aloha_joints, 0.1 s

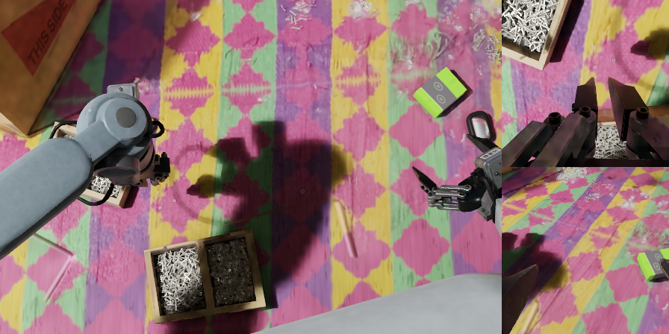R joints -122 50 43 115 32 -1 -7, 302 -333 231, 80 21 -57, 26 -97 1, 101. L joints 13 -55 56 -86 -128 40 -62, 405 123 114, 0 0 -100, -17 -99 0, 13. Camera 107 27 1183, 25 -7 -96, -27 -96 0
[0.223, -0.960, 0.977, -1.497, -2.233, 0.691, -1.078, 0.13, -2.125, 0.872, 0.758, 2.007, 0.562, -0.021, -0.114, 1.00]

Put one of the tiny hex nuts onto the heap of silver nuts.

[0.224, -0.961, 0.980, -1.493, -2.232, 0.690, -1.076, 0.12, -2.125, 0.872, 0.758, 2.007, 0.562, -0.021, -0.114, 1.00]
